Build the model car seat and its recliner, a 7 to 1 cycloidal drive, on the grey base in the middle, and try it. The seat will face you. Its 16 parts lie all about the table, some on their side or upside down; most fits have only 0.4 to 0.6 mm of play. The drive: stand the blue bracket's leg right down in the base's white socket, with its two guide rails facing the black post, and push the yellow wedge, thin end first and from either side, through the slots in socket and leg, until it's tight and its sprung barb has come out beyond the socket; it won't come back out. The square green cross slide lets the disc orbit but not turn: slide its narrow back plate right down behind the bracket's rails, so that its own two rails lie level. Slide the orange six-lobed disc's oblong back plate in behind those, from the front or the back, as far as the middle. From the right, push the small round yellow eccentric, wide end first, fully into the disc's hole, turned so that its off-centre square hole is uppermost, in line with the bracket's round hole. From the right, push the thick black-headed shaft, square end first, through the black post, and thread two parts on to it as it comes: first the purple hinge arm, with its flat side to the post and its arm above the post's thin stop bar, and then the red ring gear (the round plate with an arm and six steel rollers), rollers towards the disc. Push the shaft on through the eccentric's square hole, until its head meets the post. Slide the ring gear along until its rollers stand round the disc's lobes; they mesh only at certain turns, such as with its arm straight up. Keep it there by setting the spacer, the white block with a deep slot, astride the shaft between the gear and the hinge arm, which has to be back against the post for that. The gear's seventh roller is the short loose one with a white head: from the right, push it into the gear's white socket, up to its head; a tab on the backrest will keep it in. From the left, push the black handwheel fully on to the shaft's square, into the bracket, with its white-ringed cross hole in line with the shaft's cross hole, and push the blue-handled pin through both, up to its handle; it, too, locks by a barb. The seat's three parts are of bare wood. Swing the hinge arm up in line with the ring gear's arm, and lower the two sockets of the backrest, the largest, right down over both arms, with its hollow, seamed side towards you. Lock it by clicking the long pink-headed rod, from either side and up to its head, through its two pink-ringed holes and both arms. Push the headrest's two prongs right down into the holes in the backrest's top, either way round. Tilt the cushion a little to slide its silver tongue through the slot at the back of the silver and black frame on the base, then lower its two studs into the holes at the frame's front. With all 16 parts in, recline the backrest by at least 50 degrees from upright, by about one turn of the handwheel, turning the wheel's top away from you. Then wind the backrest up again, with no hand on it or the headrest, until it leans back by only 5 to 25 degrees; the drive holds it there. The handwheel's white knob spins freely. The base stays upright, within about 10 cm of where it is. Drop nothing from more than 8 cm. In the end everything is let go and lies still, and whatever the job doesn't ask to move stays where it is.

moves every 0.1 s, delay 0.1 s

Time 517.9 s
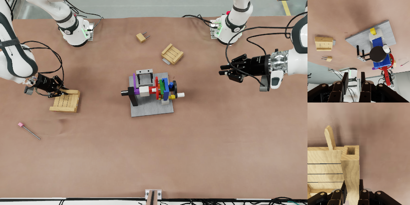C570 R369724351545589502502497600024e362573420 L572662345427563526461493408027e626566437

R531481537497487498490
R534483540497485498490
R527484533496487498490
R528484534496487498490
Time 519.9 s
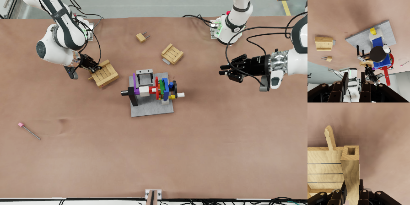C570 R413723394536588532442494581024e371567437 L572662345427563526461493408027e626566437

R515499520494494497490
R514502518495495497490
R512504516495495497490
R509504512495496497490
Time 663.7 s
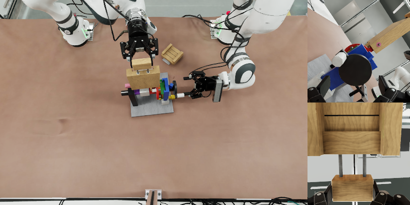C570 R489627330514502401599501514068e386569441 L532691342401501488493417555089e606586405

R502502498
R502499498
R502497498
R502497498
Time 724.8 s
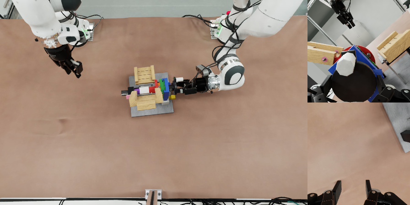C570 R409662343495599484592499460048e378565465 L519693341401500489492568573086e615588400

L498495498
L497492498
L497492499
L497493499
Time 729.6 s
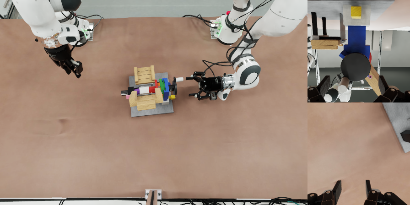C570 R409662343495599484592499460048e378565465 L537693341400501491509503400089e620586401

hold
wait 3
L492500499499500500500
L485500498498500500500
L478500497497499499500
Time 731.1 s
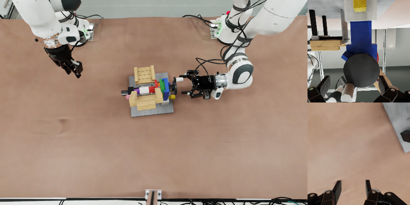C570 R409662343495599484592499460048e378565465 L528692343400501494506498400089e616586402

L482505485501496500500
L483506485501495500500
L484507485501495500500
L486508485501496500500
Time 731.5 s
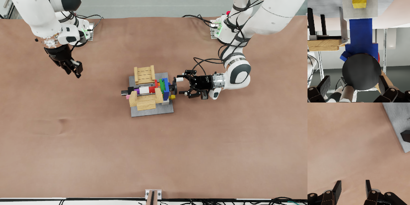C570 R409662343495599484592499460048e378565465 L525691343400501494506497400089e615586402

L486508485501496500500
L485508484501496500500
L484509484502495500500
L485510484502495500500
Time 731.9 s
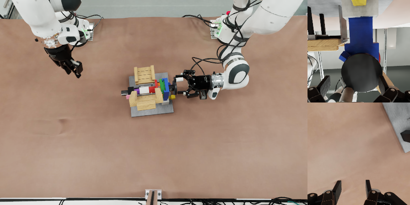C570 R409662343495599484592499460048e378565465 L523691343400501494506497400089e614586403

L487510485502496500500
L488510486502496500500
L488510486502496500500
L488510486502496500500
L488510486502496500500
L488510486502496500500
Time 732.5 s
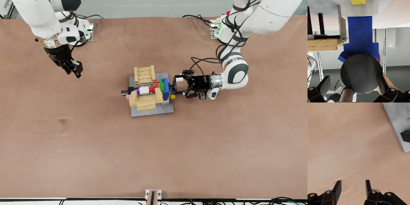C570 R409662343495599484592499460048e378565465 L522691342400501493507497400089e614586402

L489509488502497500500
L490507492
L493506493
L499504495
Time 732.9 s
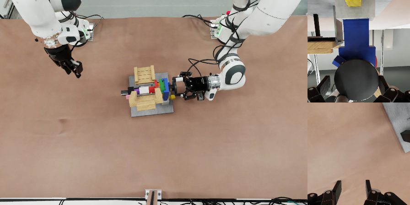C570 R409662343495599484592499460048e378565465 L519692340400501491509498400089e613587401

L503502496
L504500498
L505498499
L505498499
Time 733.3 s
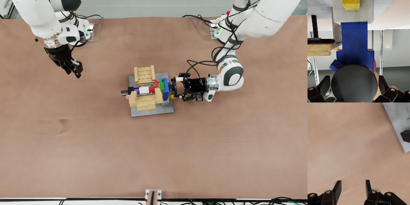C570 R409662343495599484592499460048e378565465 L518694339400501490510499400089e613589400

L504497500
L503497501
L502497502
L501497502
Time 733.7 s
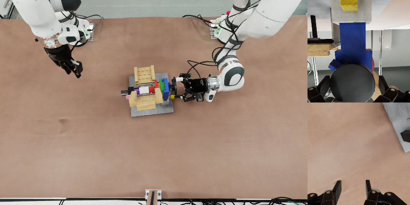C570 R409662343495599484592499460048e378565465 L519694338401501490510499401089e613589400

L501497503
L501497503
L501497503
L501497503
L502496504
L502497504
L501497503
L501498502
L501498502
hold
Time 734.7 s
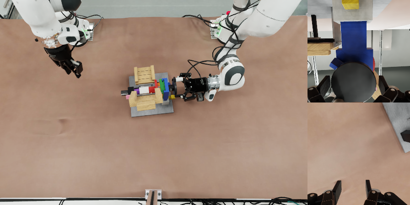C570 R409662343495599484592499460048e378565465 L519693339401501490510499401089e613588401

hold
L500499500500501500460
L500499500500501500460
L500500500500501500460
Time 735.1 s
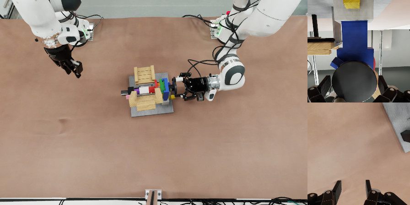C570 R409662343495599484592499460048e378565465 L519693339401501490510499401082e613588401

L500500501499501500460
L500500501499501500460
L500500501499501500460
hold
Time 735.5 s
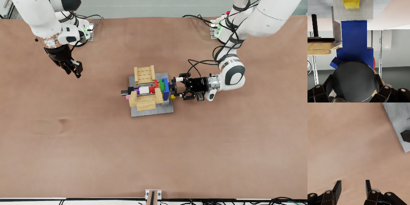C570 R409662343495599484592499460048e378565465 L519693339401501490510499401077e613588401

hold
hold
hold
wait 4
L499500500521500503490
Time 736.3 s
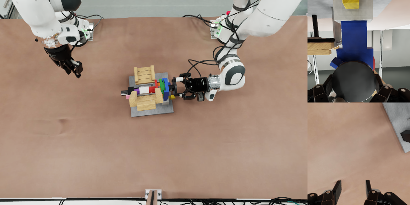C570 R409662343495599484592499460048e378565465 L519693339401502490510499401077e613588401

L499500500543500505490
L499500500560500507490
L499500500567499508490
L499500500570499508490
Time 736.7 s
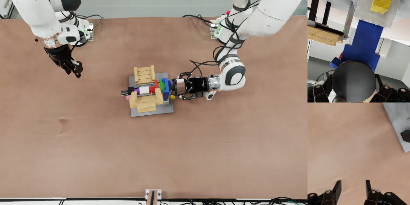C570 R409662343495599484592499460048e378565465 L520693340400501491509539408077e613588401

L499500500571499508490
L499500500572499509490
L499500500572498509490
L499500500572498509490
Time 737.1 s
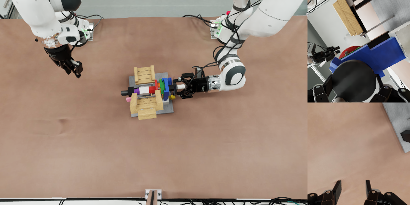C570 R409662343495599484592499460048e378565465 L519693340400501491505591458077e615588400

L499500500572498508490
L499500500573498508490
L499500500573498508490
L499500501551499506490
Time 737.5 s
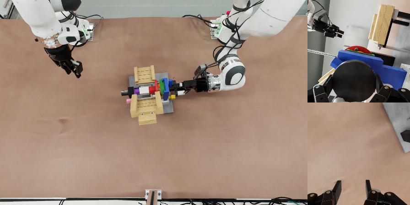C570 R409662343495599484592499460048e378565465 L519693341400500490497595531077e616588400

L499500501529499504490
L499500501514499502490
L499500501508499501490
L499500501506499501490
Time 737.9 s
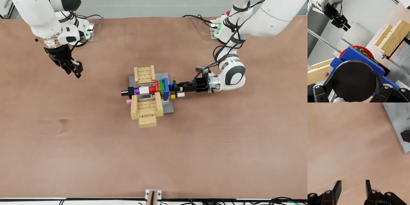C570 R409662343495599484592499460048e378565465 L519693341401500490494581558077e617588400

L499500501505499501490
L499500501503499501490
hold
hold
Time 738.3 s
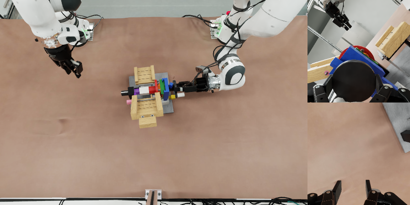C570 R409662343495599484592499460048e378565465 L519693341401500489493579561077e618588400

hold
hold
hold
L499500500478500497490
L499500500455500495490
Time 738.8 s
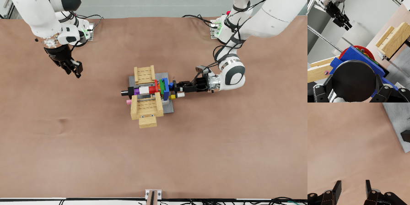C570 R409662343495599484592499460048e378565465 L519693341401500489493579560077e618588399

L499500500437500493490
L499500500429500492490
L499500500425500492490
L499500500424500492490
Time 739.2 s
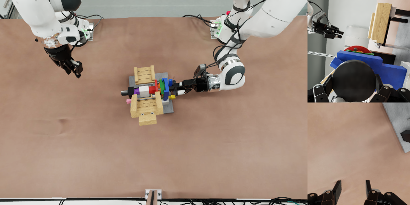C570 R409662343495599484592499460048e378565465 L519693341401500490499600507077e618588399

L499500500423500492490
L499500500423500492490
L498500499423500491490
L498500499422500491490
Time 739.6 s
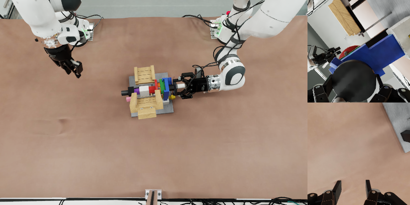C570 R409662343495599484592499460048e378565465 L520693340400500490506576436077e616588400

L498500500423500491490
L498500500422500491490
L498501499422500490490
L498501499423500490490
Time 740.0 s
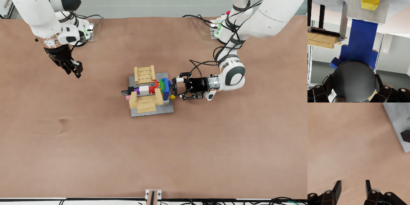C570 R409662343495599484592499460048e378565465 L520693340401500490510509401077e615588400

L498501499423500490490
L498501499423500490490
L499501499423500490490e493498504
L499501499422500490490e493497504
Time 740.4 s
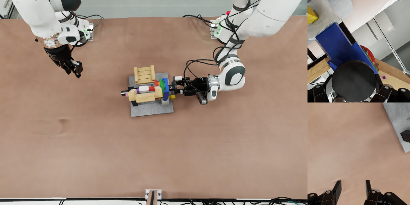C570 R409662343495599484592499460048e378565465 L520692339401500490508436423077e613588401

L499501499423500490490
L499500498422500490490
L499500498422500490490
L498500498422499490490
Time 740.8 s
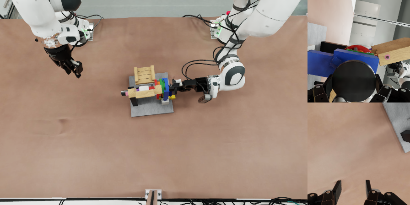C570 R409662343495599484592499460048e378565465 L520691340401500489501400490077e612588401

L498500498422499490490
L498499498423499491490
L499499499445499493490
L498499499467499495490
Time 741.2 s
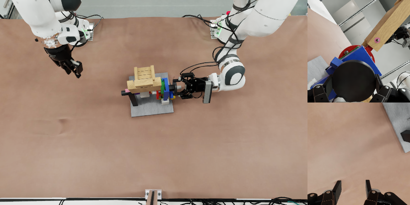C570 R409662343495599484592499460048e378565465 L520691341401500489493421561077e611588401

L499499499484499497490
L499499499491499498490
L499499499493499498490
L499499499494499498490
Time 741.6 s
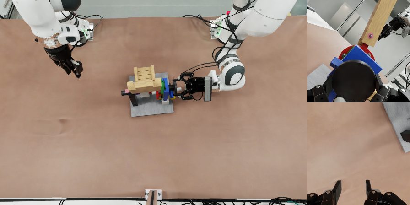C570 R409662343495599484592499460048e378565465 L519692341401500489492432573077e610588402

L499499499495499499490
L499499500497499499490
hold
hold
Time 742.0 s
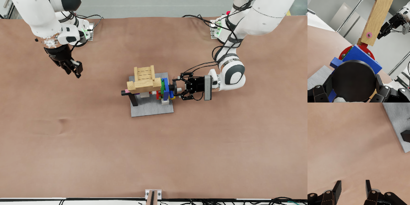C570 R409662343495599484592499460048e378565465 L519691341401501489491436576077e609587403

hold
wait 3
L500499501
L500499501500500500514
L500499501500500500513
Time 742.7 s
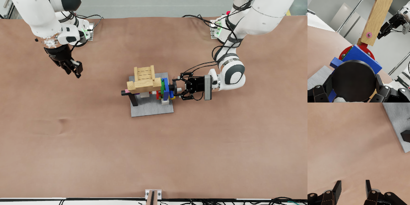C570 R409662343495599484592499460048e378565465 L519691341401501488490436577077e609587403

L500499501500500500513
L501500500500500499507
L502502498
L503504497
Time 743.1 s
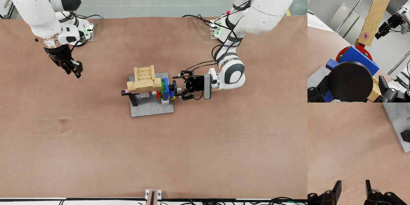C570 R409662343495599484592499460048e378565465 L519690342401501489491437577089e609586404

L503504497
L503504497
L503504497
L503503497
L502502498
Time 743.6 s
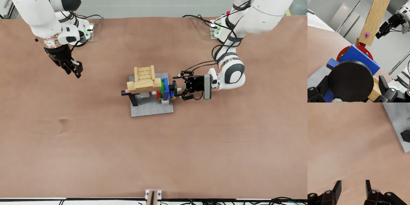C570 R409662343495599484592499460048e378565465 L519691342401501489490437577089e609586404

L514501499
L525500501501500501500
L537498504
L545494508
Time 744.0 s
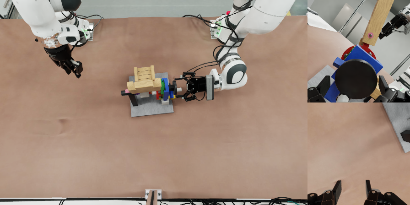C570 R409662343495599484592499460048e378565465 L523692340401502486488436576089e610586403

L543491512500503502500
L544487513499503502500
L543484515499504502500
L539483515499504501500
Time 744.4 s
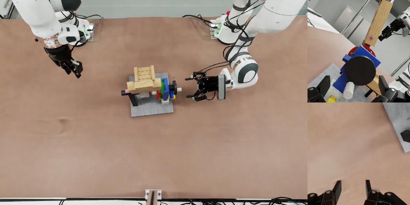C570 R409662343495599484592499460048e378565465 L537691340401502485487436576089e615584404

L535483515499504501500
L529484514500504501500
L524486514500504501500
L519488513501505501500
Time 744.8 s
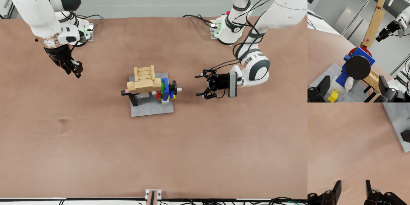C570 R409662343495599484592499460048e378565465 L548688341401502484487437576089e619581407

L514490512501505501500
L512491511501505501500
L510492510502504501500
L510492510502504502500
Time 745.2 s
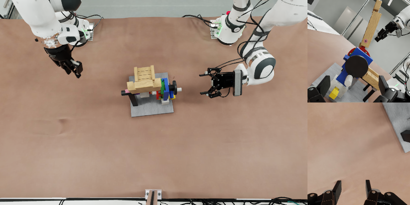C570 R409662343495599484592499460048e378565465 L552686342401502485487438577089e621580409

L510492511502504502500
L511492511502505502500
L510492510502505501500
L507492509502504501500
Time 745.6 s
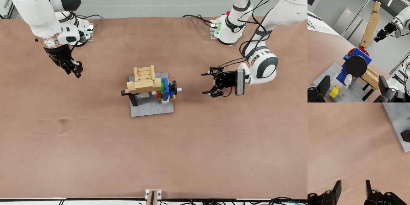C570 R409662343495599484592499460048e378565465 L555686343401501485487438577089e622580409

L504493509502504501500
L502493509502505501500
L501494509502505501500
L501495509502505501500
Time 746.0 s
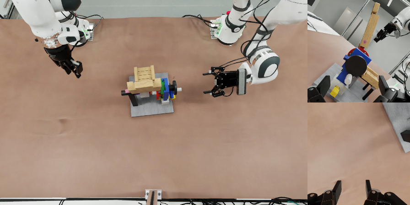C570 R409662343495599484592499460048e378565465 L556685343401501484487438577089e623579409

L501495508502504501500
L502496506502503501500
L502497503
L501498501
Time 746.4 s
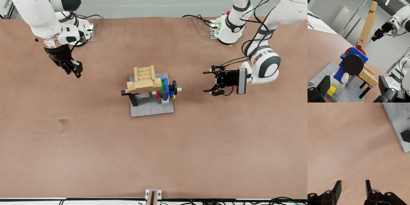C570 R409662343495599484592499460048e378565465 L556684345401501488490437577089e623579410

hold
hold
hold
hold
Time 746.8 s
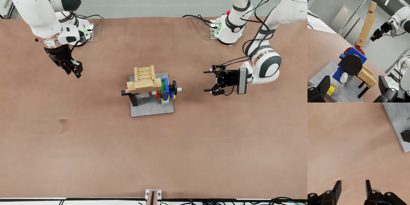C570 R409662343495599484592499460048e378565465 L556684345401501488490436576089e623579410

hold
hold
hold
hold
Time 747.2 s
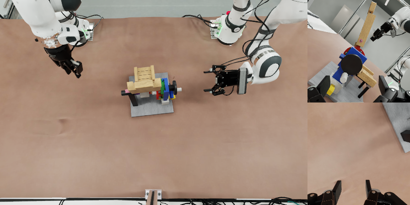C570 R409662343495599484592499460048e378565465 L556684345401501488490436576089e623579410

hold
hold
hold
hold
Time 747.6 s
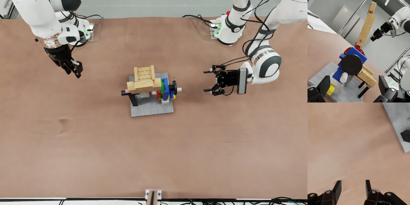C570 R409662343495599484592499460048e378565465 L556684345401501488490436576089e623579410

hold
hold
hold
hold
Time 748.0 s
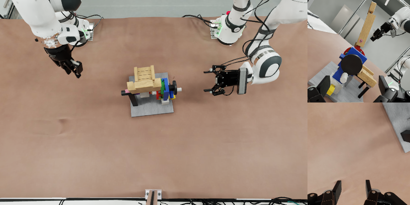C570 R409662343495599484592499460048e378565465 L556684345401501488490436576089e623579410

done
